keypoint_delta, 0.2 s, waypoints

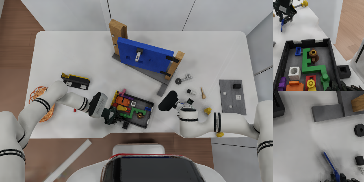R 253 848 151, 25 91 31, 58 -40 71, 13. L -78 845 82, 67 71 -22, -32 0 -95, 8. Camera 872, 1 97 25, 100 -1 0

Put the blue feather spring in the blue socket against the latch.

R499501500508495508493506490 L500500500503500508498500493
